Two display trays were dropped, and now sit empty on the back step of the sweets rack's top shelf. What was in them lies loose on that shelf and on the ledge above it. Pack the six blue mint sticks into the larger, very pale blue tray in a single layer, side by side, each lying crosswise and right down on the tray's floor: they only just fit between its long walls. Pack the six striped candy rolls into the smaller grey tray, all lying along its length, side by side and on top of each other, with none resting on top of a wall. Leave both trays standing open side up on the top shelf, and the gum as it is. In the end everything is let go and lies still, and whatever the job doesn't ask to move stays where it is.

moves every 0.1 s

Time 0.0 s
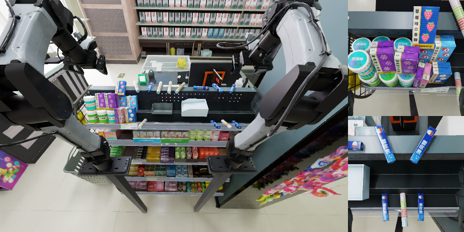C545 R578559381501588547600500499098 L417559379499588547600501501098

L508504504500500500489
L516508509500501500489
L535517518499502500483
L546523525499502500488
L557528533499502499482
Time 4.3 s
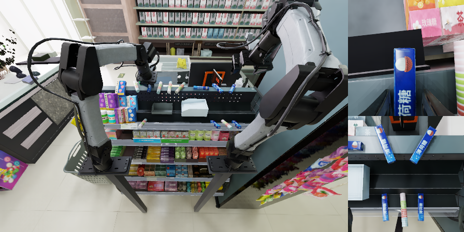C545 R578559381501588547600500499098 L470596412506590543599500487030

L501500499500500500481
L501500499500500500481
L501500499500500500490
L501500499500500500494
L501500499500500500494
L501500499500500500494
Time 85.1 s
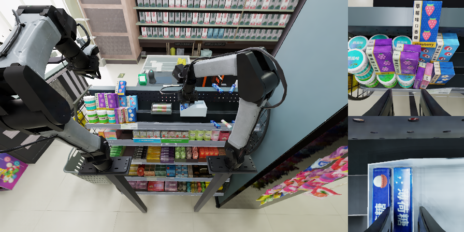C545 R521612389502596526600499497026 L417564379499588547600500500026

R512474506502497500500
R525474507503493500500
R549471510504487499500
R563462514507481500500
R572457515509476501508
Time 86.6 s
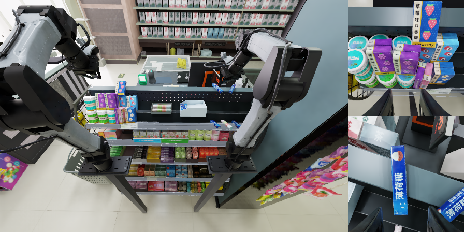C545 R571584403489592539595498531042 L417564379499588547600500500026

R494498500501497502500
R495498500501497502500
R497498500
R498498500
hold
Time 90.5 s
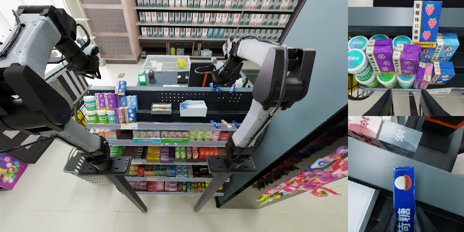C545 R558590400488592536595500531018 L417564379499588547600500500026

R449492438498523499490
R448504454497526499490
R451514468497528499490
R463526494498529499490
R471534513499527499490
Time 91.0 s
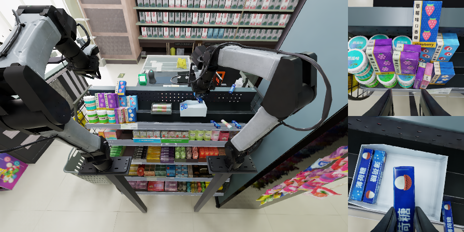C545 R532595384496595532599500515018 L417564379499588547600500500026

R481530523501522499490
R487520524503517500490
R491507518505511500490
R492500514506507501490
R495495511506505501490
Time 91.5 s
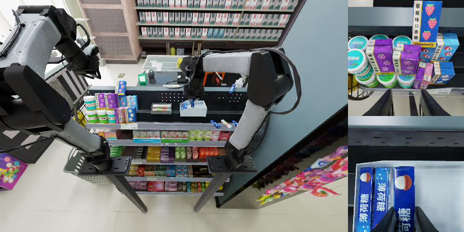C545 R527605389501595530600499500018 L417564379499588547600500500026

R498493509505504500490
R500493507504503500490
R501493506503503499490
R501493506503502499490
R501493506503502499490
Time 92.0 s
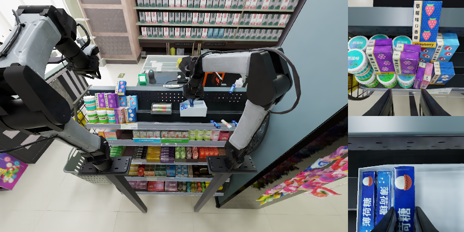C545 R527605390502595531600499498018 L417564379499588547600500500026

R501493505503501499490
R500493504
R500496502
R500498501
hold
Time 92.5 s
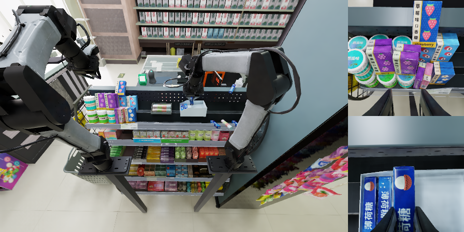C545 R527603391503594534600498497018 L417564379499588547600500500026

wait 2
R499503500499500501504
R498507501
R498514499
R498520497499500501490
R499518493
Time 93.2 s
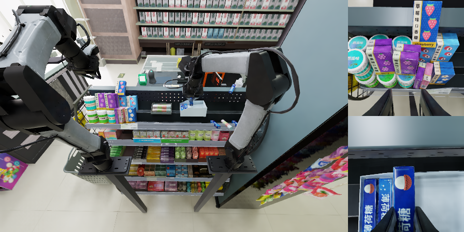C545 R527605391503594534600498496019 L417564379499588547600500500026

R499512490498499500504
R499506493
R499504495500500501490
R501504496
R501504496500500501504
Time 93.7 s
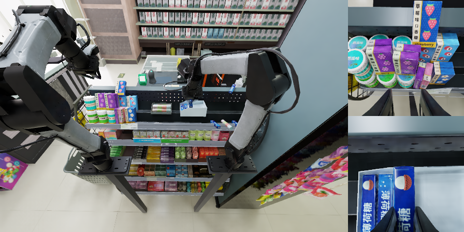C545 R526607390503594533600498497018 L417564379499588547600500500026

R501504496
R502503496500500501490
R501501496
R500498498500500501504
R499497499
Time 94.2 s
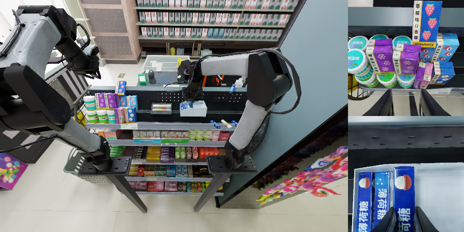C545 R527608389503594533600498497019 L417564379499588547600500500026

R499498499500500501490
hold
R499499499500500500504
hold
R499501499499500500490
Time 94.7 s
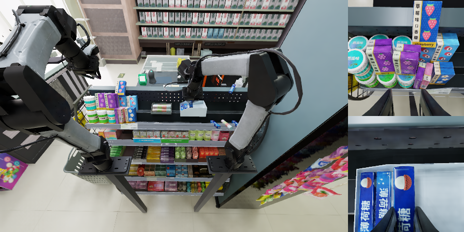C545 R526608389502594533600499497019 L417564379499588547600500500026

hold
R500501499499500500504
R500504499
R500507499498500500490
R501511498497500500490
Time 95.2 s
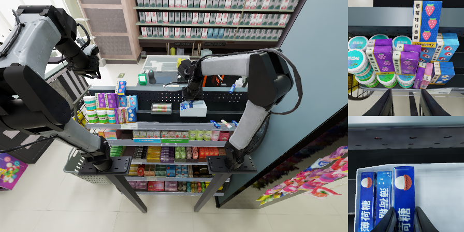C545 R526608389502594533600499497019 L417564379499588547600500500026

R502515497496500500504
R503518497495500500500
R503519498494500500490
R502516499494500499490
R501515500493500499504
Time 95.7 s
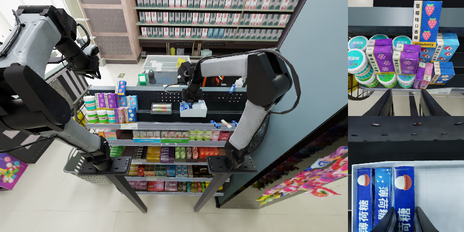C545 R526610388501595530600500497019 L417564379499588547600500500026

R502512501494500499500
R502509501496500499490
R502505503
R502504503498500499504
R502504503
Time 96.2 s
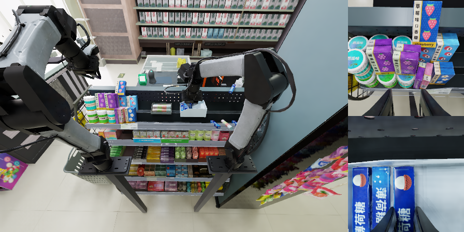C545 R526613388501596527600500497019 L417564379499588547600500500026

R501503503499500499490
R501501502
R500500501500499500504
hold
R500500501500500500514
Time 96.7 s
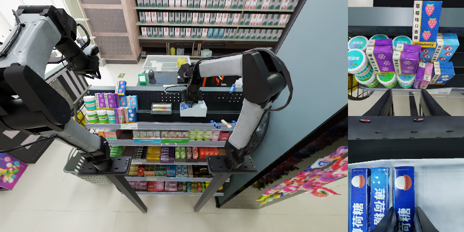C545 R526613388502596526600499497020 L417564379499588547600500500026

R500500501500500500507
hold
hold
hold
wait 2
R500491501
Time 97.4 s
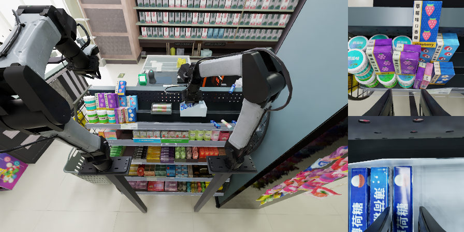C545 R526613388502597526600499497026 L417564379499588547600500500026

R500481502
R510476505501503500500
R520477505502506500500
R544477506503513499500
R560471509505518499500
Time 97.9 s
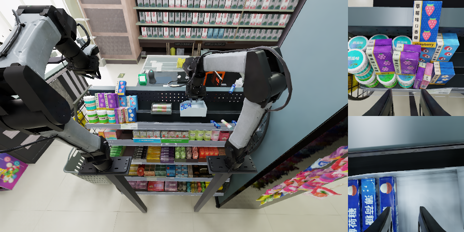C545 R534606392504596526599499488026 L417564379499588547600500500026

R573462514509522498508
R578458516510523497508
R579458517510522496514
R580459516509521495510
R578461515508518494506
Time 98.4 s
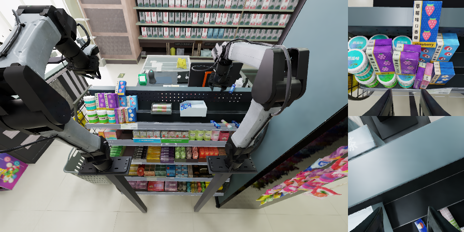C545 R566593400515593532590501456042 L417564379499588547600500500026

R574463513507514494500
R558471511504508495500
R543481508501504496500
R522494504498500497500
R507499500498498498500
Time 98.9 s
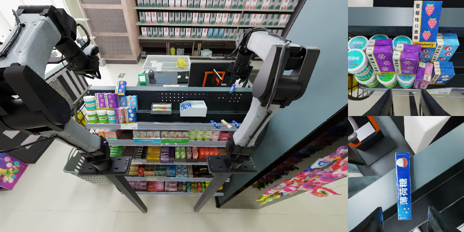C545 R587583404523591535583500444042 L417564379499588547600500500026

R499501499499497499500
hold
hold
R498499500
hold
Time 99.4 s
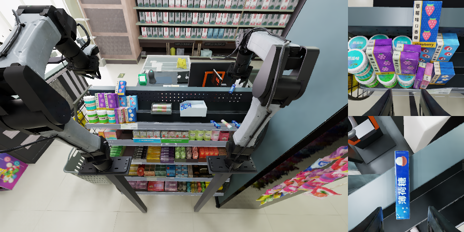C545 R587583403523591534584499446042 L417564379499588547600500500026

hold
hold
R501510505
R502520509
R504528512
R506531514
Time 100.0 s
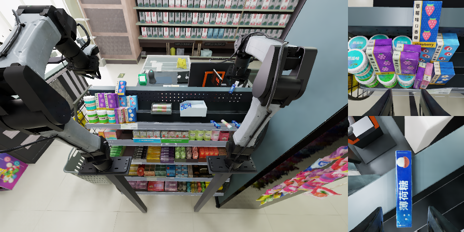C545 R587588405523591534584499447042 L417564379499588547600500500026

R507526515
R506523514
R507517511
R506514508
R505511505
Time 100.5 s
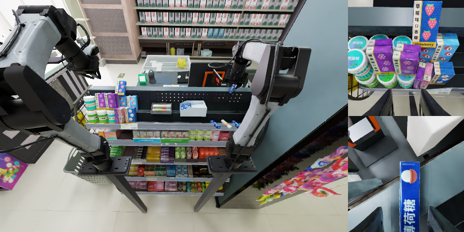C545 R588594408522591536585500447042 L417564379499588547600500500026

R504509503
R504508501
R504509500
R504509500498501500487
R504509500498501500487
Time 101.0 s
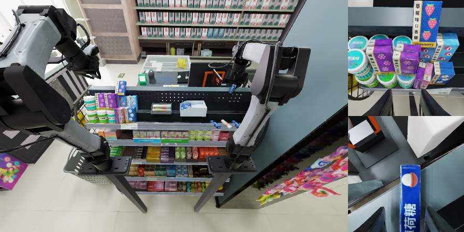C545 R589594409523590536585500447034 L417564379499588547600500500026

R503507500498501500493
R502505499
hold
hold
R500499500500500500481
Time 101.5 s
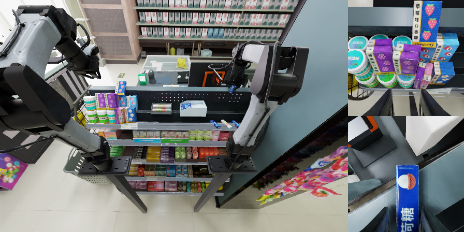C545 R589596409523591535585499447026 L417564379499588547600500500026

R500498500500500500481
R500499500500500500489
R500499500500500500493
R500499500500500500493
R500499500500500500493
R506486505500500500482
